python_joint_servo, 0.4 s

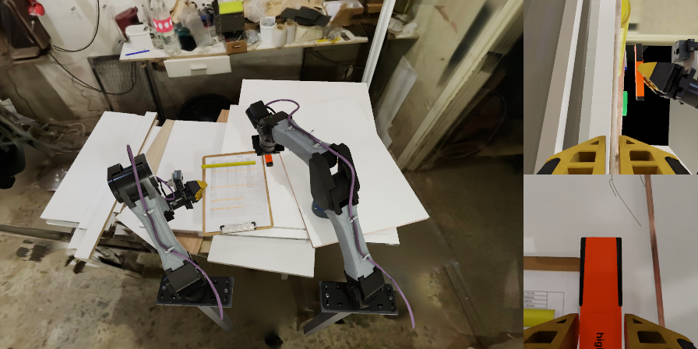R joints 33 135 117 -51 11 21, 471 41 67, 41 3 -91, 17 -99 4, 24. L joints 33 132 38 54 86 -50, 345 259 8, 59 -81 -4, 3 -3 100, 4. Camera -162 37 849, 56 2 -83, 4 -100 0
right.servo_j([0.579, 2.348, 2.038, -0.887, 0.200, 0.368])
right.gripper.move(0.024)
left.servo_j([0.579, 2.306, 0.665, 0.937, 1.503, -0.878])
left.gripper.move(0.004)

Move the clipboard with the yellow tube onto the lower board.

right.servo_j([0.577, 2.306, 2.072, -0.924, 0.205, 0.372])
right.gripper.move(0.000)
left.servo_j([0.579, 2.306, 0.665, 0.938, 1.503, -0.877])
left.gripper.move(0.000)
